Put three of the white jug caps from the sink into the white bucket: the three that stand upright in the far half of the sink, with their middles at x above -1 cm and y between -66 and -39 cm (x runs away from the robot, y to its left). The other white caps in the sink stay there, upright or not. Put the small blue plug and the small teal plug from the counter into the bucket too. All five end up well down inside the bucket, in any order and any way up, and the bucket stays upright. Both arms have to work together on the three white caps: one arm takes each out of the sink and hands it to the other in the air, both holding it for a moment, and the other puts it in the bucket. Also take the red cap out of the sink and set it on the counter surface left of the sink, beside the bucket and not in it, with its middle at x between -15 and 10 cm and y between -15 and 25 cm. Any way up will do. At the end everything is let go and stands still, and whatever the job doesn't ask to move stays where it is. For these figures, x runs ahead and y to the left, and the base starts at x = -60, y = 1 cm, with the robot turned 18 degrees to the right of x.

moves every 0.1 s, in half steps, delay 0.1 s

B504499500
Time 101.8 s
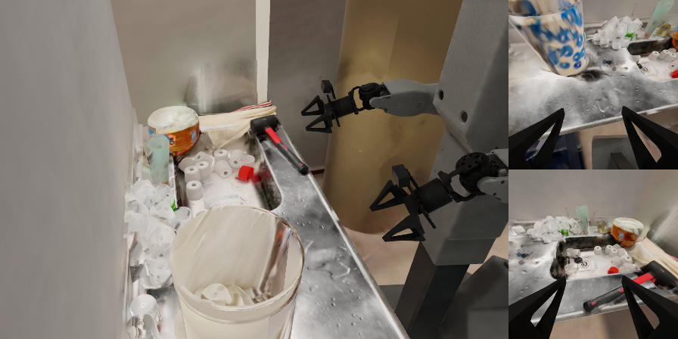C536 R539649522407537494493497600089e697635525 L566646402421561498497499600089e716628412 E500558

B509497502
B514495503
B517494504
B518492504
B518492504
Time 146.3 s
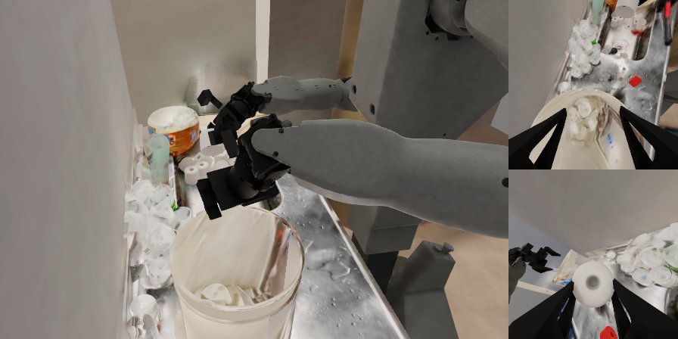C536 R471629459454514412451579538049e590643556 L487616385468582548587505550083e607576325 E500558

L503498559510506512500
L505498559508506511500
Re486492526 L502496567510506514500
Re483490532 L503492582512508516500
L504498561510506512500
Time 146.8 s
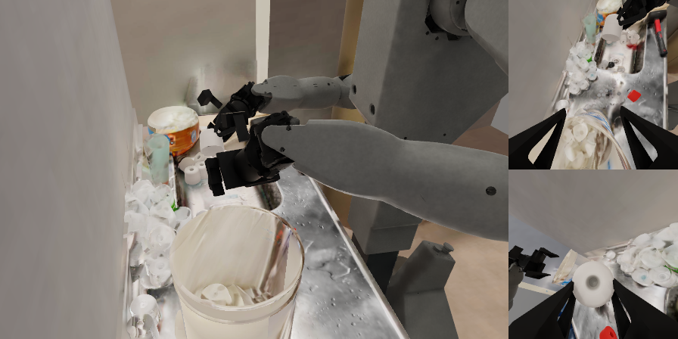C536 R471629459454514412451578538049e589642559 L487615401461573556588512546084e608584328 E500558

R495500505 L503496559510506512500
L502496565510506514500
L502492579512508516500
Re489494519 L504494563510506512500
Re489492520 L499504561508506511500
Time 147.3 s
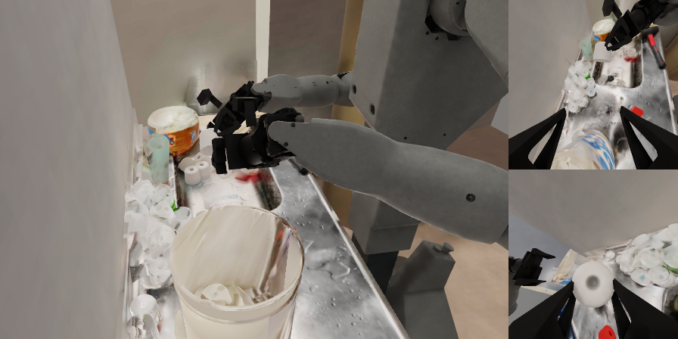C536 R471629460454514413451578539049e587641562 L487613416456563564588519543084e607593333 E500558

L492508566510506514500
L489506579512508516500
L494502562510506512500
L484508550508504511500
L473520552508504513500
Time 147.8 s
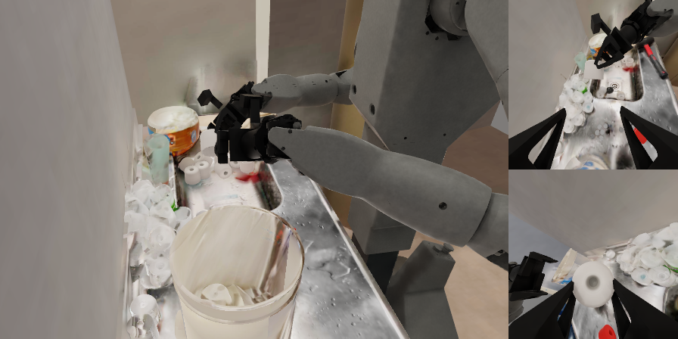C536 R471630460454515412451578539049e586640564 L486617431453554570588525540084e604604340 E500558

L468528562510504514500
Re492496513 L480520551509504507500
Re492496513 L475518543507504507500
L465526545506504511500
L457532552506502511500
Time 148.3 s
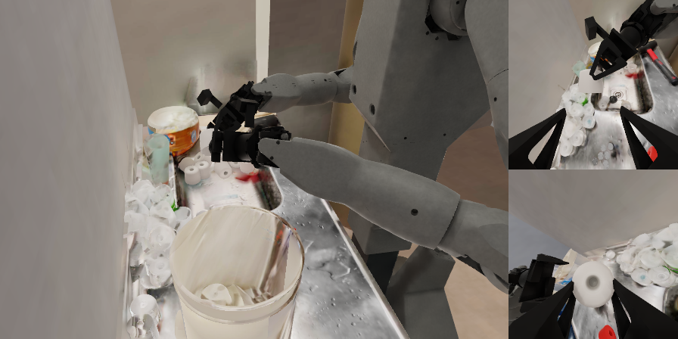C536 R471629460454515412451578539049e585640566 L481623443451546574587531538084e600613348 E500558

L466532559507504507500
L467524555505502505500
L464518547e468536552
L466512547e468532550
L479504531504502503460
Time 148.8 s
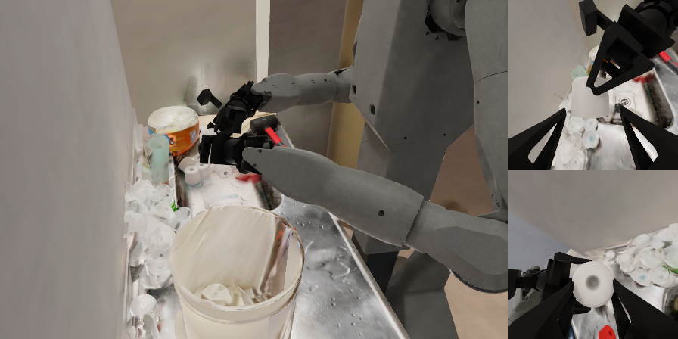C536 R471629460454515412451578539049e585640566 L473632455450541576586534538084e594622359 E500558

L490498513502502502460
L496498499500500500460
L500502500500500500460
L500500500500500500460
L500500500500500500460
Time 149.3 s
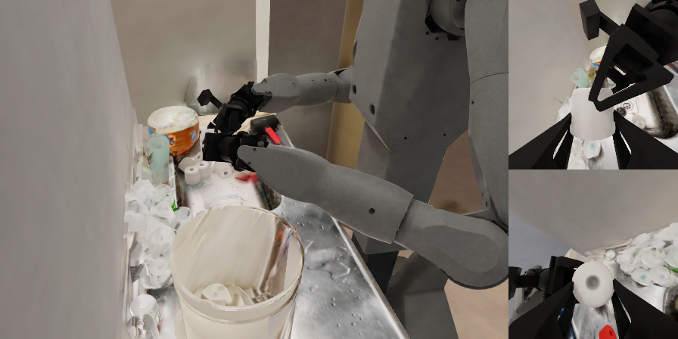C536 R471629460454515412451578539049e585640566 L471632459450540577586534538049e591624363 E500558

L500500500500500500460
hold
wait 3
R500500500500500500519
R500500500500500500519
R500500500500500500518
